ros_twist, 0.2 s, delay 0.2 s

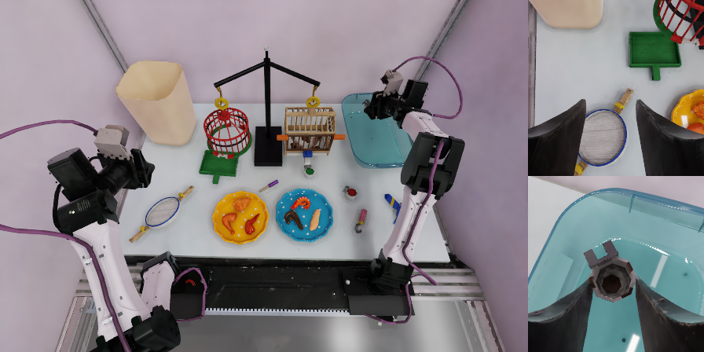R 618 -376 120, 84 33 -43, 35 -93 -4, 38. L 249 354 285, 90 -11 -42, -12 -99 0, 45. Camera -123 9 849, 51 3 -86, 1 -100 -3

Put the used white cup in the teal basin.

right_twist: {linear: {x: 0.070, y: -0.035, z: -0.080}, angular: {x: -0.04, y: -0.07, z: -0.18}}
right_gripper: {position: 0.000}
left_twist: {linear: {x: 0.000, y: 0.000, z: 0.000}, angular: {x: 0.00, y: 0.00, z: 0.00}}
left_gripper: {position: 0.046}
